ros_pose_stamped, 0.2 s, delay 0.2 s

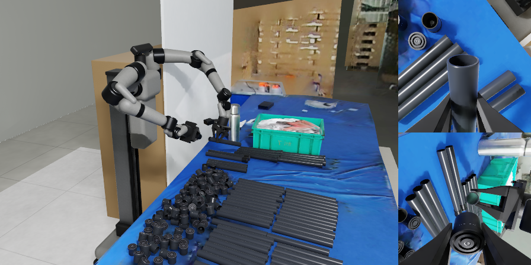R 326 -65 187, 27 82 -51, 17 48 86, 30. L 394 53 129, -23 -25 -94, -76 65 1, 24. Camera 898 -1663 826, -31 89 -34, 94 33 0
right_pose: {position: {x: 0.3257, y: -0.0651, z: 0.1871}, orientation: {x: 0.144, y: 0.857, z: 0.489, w: 0.074}}
right_gripper: {position: 0.0305}
left_pose: {position: {x: 0.3942, y: 0.0530, z: 0.1294}, orientation: {x: 0.414, y: -0.894, z: 0.067, w: 0.160}}
left_gripper: {position: 0.0238}

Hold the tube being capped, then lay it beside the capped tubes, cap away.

right_pose: {position: {x: 0.3389, y: -0.0480, z: 0.1805}, orientation: {x: 0.146, y: 0.847, z: 0.505, w: 0.077}}
right_gripper: {position: 0.0182}
left_pose: {position: {x: 0.3954, y: 0.0470, z: 0.1394}, orientation: {x: 0.519, y: -0.826, z: 0.120, w: 0.187}}
left_gripper: {position: 0.0098}
